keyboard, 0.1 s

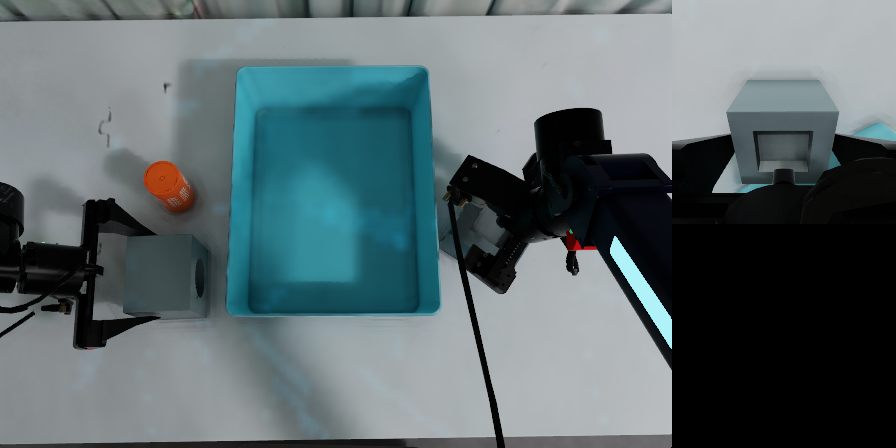R 205 697 182, -17 98 12, -58 0 -82, 96. L -226 690 120, 77 64 3, 4 0 -100, 96. Camera 763, 0 96 26, 100 0 0

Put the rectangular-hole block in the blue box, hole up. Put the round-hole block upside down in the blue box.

L> f2 x1
